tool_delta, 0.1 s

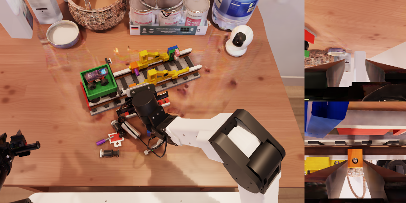R -35 733 397, -33 50 80, -93 0 -38, 24. L -349 633 210, -18 58 79, -97 0 -23, 35. Camera 784, 3 90 44, 100 -3 0

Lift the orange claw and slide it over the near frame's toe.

R496501497500499501496 L500500500500500500499
